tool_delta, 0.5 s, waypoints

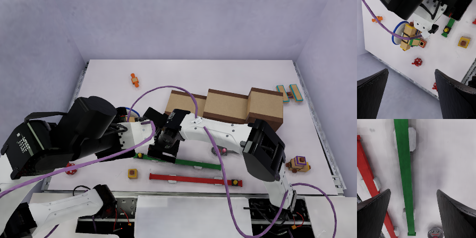R -50 775 306, -28 96 4, 18 2 98, 69. L -185 524 266, 31 77 56, 18 53 -83, 70. Camera 836, -2 86 51, 100 2 0

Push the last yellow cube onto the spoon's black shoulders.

R332539368517502540501 L445612626445472506499
